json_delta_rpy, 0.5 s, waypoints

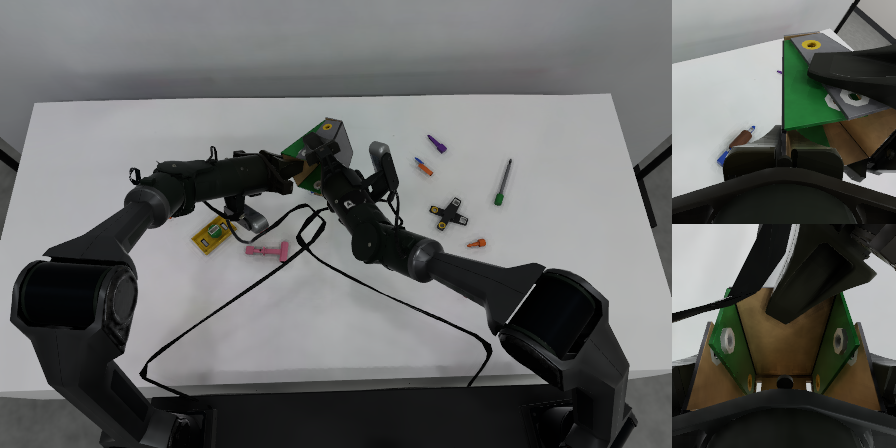R 435 75 231, 83 41 -37, 28 26 92, 89. L 430 121 219, 44 -72 -54, -64 -67 38, 3. Camera 20 38 954, 38 2 -93, -1 -100 -2

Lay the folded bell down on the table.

{"right": {"position": {"x": 0.7, "y": -1.4, "z": 0.2}, "grip": 0.49}, "left": {"position": {"x": 0.3, "y": 0.2, "z": 0.3}, "rotation": {"roll": -0.1, "pitch": -0.5, "yaw": 0.7}, "grip": 0.27}}
